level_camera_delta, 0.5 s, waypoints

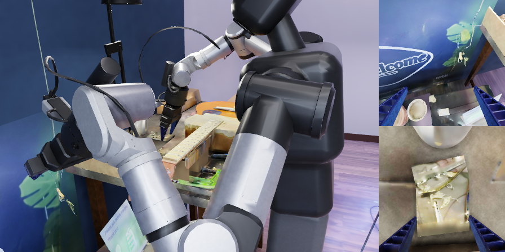R -98 487 1232, -31 94 14, 40 0 92, 78. L -289 317 609, -62 61 49, 63 2 78, 103. Camera 502, 0 34 94, 100 0 0

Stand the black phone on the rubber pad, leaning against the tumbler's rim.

R501500501500500500520
